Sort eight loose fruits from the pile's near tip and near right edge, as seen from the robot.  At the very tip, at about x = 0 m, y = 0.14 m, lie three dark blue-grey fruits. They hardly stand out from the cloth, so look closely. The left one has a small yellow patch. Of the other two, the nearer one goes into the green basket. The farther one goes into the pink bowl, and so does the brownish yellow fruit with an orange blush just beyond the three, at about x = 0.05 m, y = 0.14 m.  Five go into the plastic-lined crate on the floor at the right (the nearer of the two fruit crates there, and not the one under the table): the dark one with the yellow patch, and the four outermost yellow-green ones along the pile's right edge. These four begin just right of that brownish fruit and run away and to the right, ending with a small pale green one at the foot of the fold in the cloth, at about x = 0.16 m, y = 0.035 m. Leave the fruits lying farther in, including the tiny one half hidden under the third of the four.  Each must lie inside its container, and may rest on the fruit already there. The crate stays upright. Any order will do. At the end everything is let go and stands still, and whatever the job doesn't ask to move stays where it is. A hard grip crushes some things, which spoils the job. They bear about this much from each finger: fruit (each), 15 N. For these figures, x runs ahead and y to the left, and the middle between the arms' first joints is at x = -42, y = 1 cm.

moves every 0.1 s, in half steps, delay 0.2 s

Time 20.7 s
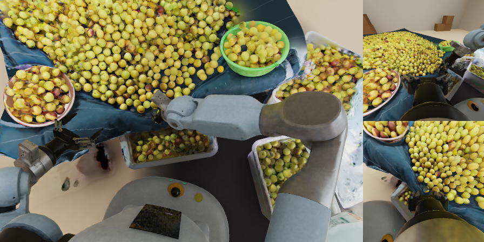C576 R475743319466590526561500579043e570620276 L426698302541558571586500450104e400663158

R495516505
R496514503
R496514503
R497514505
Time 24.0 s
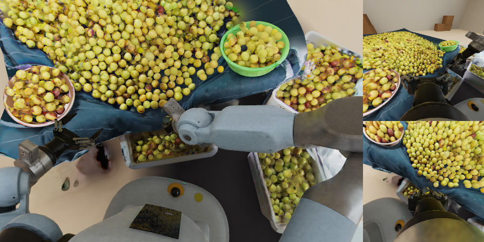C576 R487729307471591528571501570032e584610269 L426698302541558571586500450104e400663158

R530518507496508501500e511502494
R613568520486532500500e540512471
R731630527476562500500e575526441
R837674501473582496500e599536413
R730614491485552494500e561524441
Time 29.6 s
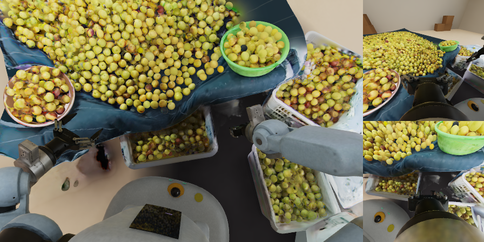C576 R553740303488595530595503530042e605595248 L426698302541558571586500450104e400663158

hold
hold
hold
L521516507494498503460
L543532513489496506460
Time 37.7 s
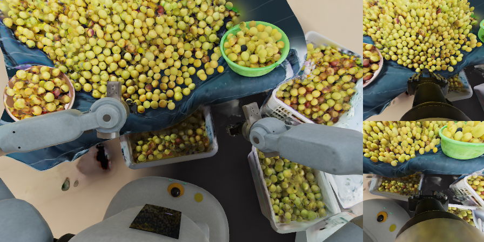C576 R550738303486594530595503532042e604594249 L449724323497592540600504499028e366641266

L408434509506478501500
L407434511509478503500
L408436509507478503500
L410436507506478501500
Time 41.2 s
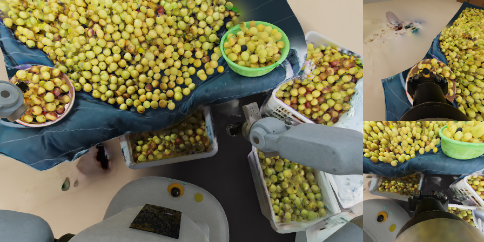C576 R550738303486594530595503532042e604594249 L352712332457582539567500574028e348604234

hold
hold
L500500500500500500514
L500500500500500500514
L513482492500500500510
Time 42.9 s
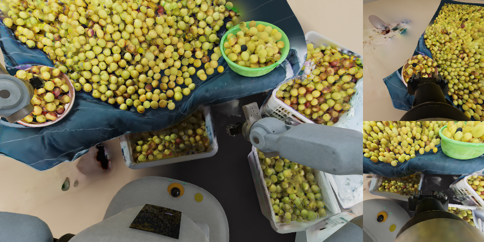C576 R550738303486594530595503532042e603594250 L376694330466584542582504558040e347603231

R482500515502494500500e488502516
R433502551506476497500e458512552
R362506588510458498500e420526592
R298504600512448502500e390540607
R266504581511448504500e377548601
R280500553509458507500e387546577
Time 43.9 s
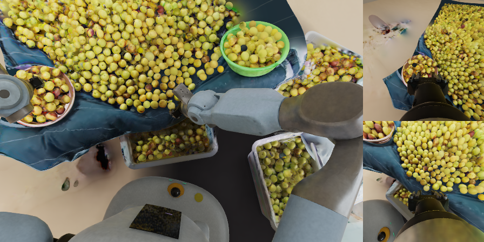C576 R493738323468591529569501573042e574604275 L376694330466584542581503558040e347602231

hold
hold
R497518509
R496532513
R495528509
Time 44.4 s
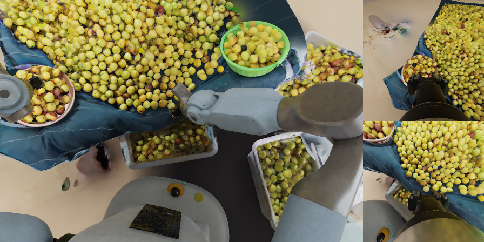C576 R492739324469590529568500573042e573605275 L376694330467584542581503558040e347602231

R495522509e510540496
R493520509e513544494
R493518507
R495514507
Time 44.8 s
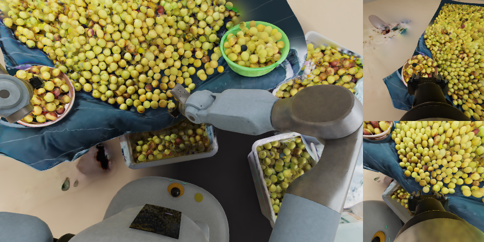C576 R491745325469591529568500573042e572611276 L376694330467584542581503558040e347602231

R495512507
R495510505e507528495
R495510505e511530492
R497512505
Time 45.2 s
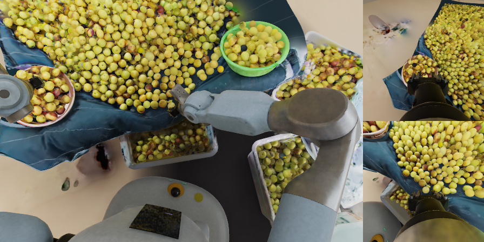C576 R490748326469591529568500573042e572615276 L376694330467584542581503558040e347602231

R497508507
R499502504
hold
hold
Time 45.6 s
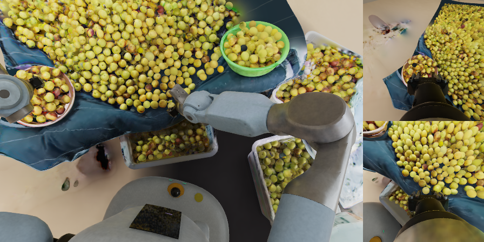C576 R490749327469590529569500573042e573619275 L376694330467584542581503558040e347602231

hold
R498500500500500500495
R498500500500500500495
R498500500500500500492
R500500500500500500492
R500500500500500500492
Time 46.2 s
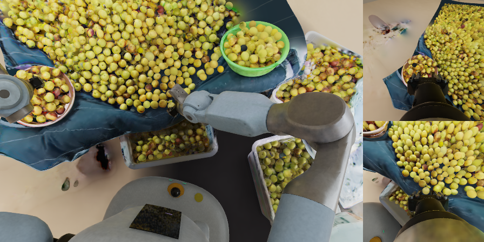C576 R490749327469590529568500573037e573619275 L376694330467584542581503558040e347602231

R500500500500500500492
R500500500500500500492
R500500500500500500492
R500500500500500500495
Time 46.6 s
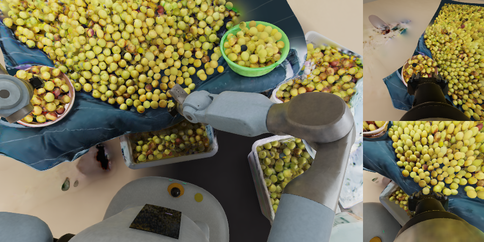C576 R490749327469590529568500573029e573619275 L376694330467584542581503558040e347602231

R500500500500500500506
R507478495
R515456491
R536442484500508500500
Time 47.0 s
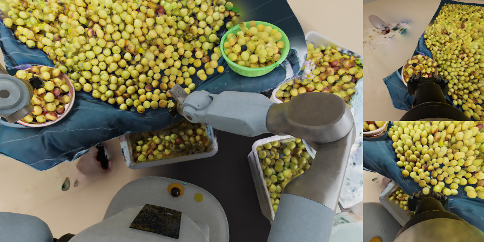C576 R490748327469591529568500573029e575617274 L376694330467584542581503558040e347602231

R553444475498514500500
R567446465496514499500
R573442464496516499500
R577440461496516501500
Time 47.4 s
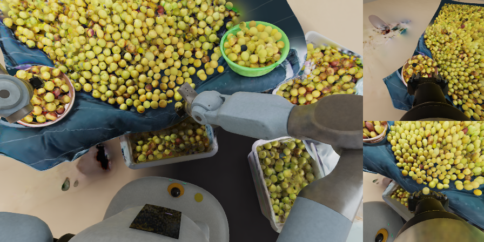C576 R501737323472591530574500567029e585609268 L376694330467584542581503558040e347602231

R576442459496516501500
R564454467496514501500e540444457
R546462474498510500500e523448468
R524478486
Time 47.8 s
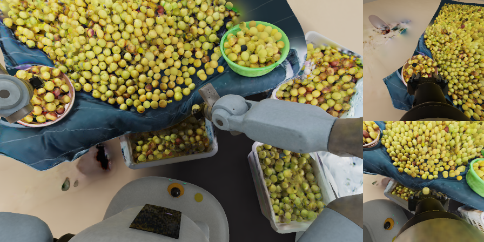C576 R516727317476592531581502558029e596601260 L376694330467584542582503558040e347602231

R507494495
R497500496
hold
hold
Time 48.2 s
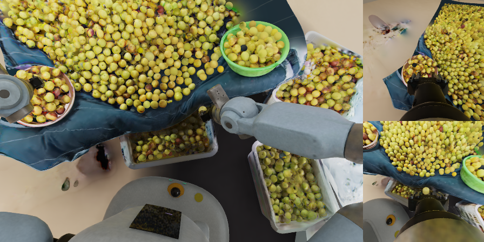C576 R521724315477592531583502555029e599596256 L376694330467584542582503558040e347602231

R512510502498506502500e506504497
R552538508493518505500e518522485
R611580512487536508500e536548470
R673620506485552509500e547566454
R728652479483560507500e552576437
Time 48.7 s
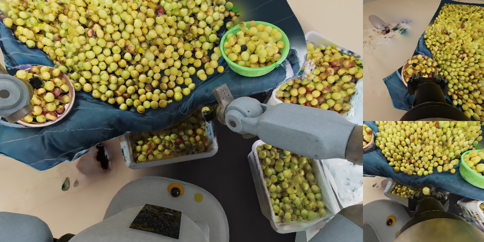C576 R527729315476592530587507548029e601599253 L376694330467584542582503558040e347602231

R773666437482566501500e554578422
R678602450489540498500e530546450
R688596420491538493500e528540447
R742608379491548493500e532548426
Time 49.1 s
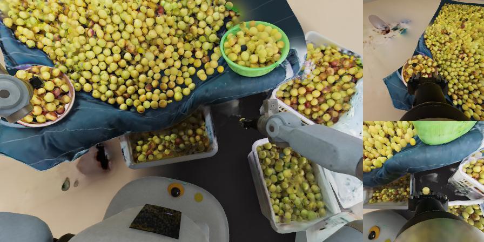C576 R571757308484595527599514508029e611613241 L376694330467584542582503558040e347602231

R704586385488536490500e527534441
R683562381490530487500e520526446
R687550370494532489500e519524440
R717548330491532481500e519520432
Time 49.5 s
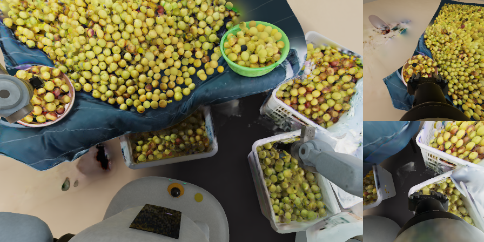C576 R610775288495597525598510481029e617620227 L376694330467584542582503558040e347602231

R630524391494518487500e510512460
R543506467497506496500e502504488
R506500499
hold
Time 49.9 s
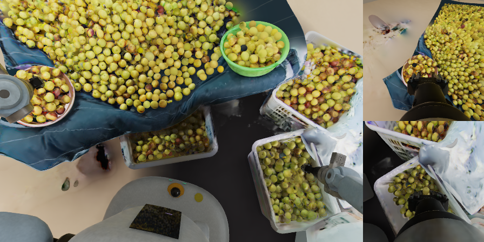C576 R640782264507598519594500466029e619623219 L376694330467584542582503558040e347602231

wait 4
R503518504
R503534508
R505534505
R509526503
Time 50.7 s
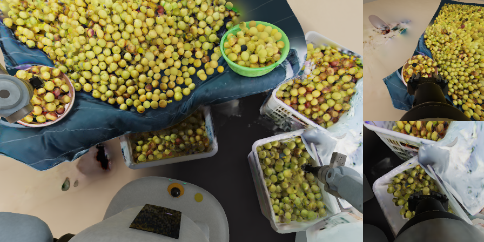C576 R641784264507598519594501465029e619625220 L376694330467584542582503558040e347602231

R507522503
R505518505
R505514503
R504512501
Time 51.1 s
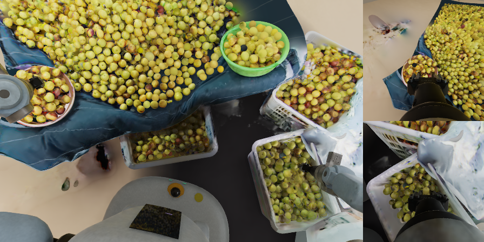C576 R641790265507598519594501465029e616631224 L376694330467584542582503558040e347602231

R502512502
R503512504
R501512504
R498508502
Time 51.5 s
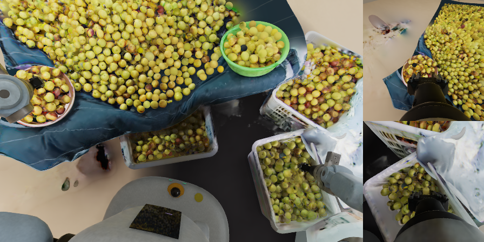C576 R642792266507598519594500465029e615633225 L376694330467584542582503558040e347602231

R498502502
R496502501
R496502501
hold
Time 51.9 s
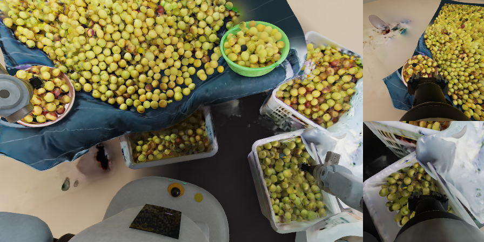C576 R642793266507598519594500465029e615635226 L376694330467584542582503558040e347602231

R498500500502498500514
R498500500502500500512
R490474500500500500509
R484450499500500500507
R462444514503490504507
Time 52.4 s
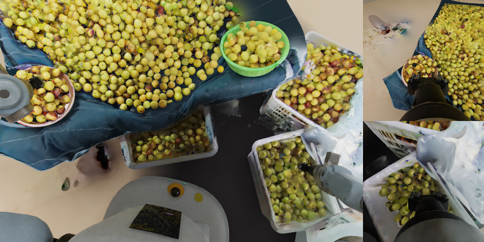C576 R642792265508598519594499465033e616632225 L376694330467584542582503558040e347602231

R449454523503482504500
R431450534505478503500
R420442542507476503500
R410440547507476505500
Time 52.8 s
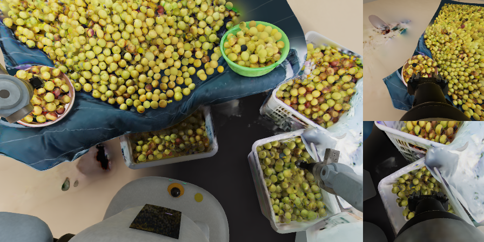C576 R634782269505597522596501474040e618624222 L376694330467584542582503558040e347602231

R412440547507476505500
R414438545505474505500
R414438545505474505500
R415438548507476505500
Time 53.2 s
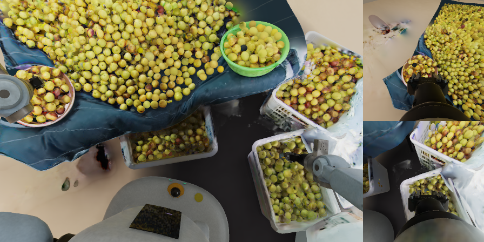C576 R617770279498596526600505492040e620615221 L376694330467584542582503558040e347602231

R416440544507476503500
R418440544507474503500
R414440547507474503500
R414438547507474503500
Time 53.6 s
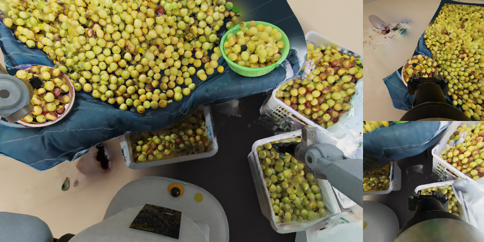C576 R600758289490595529599507510040e620608221 L376694330467584542582503558040e347602231

R414438547507474505500
R417438548507474505500
R417438548507474503500
R417438548507474503500
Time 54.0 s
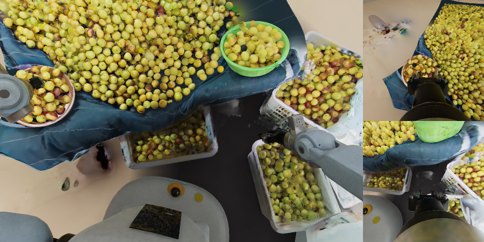C576 R582745298482593530595509529040e619603224 L376694330467584542582503558040e347602231

R419438548507474503500
R434450539507480503500
R446458531504484501500
R474480514502490500500
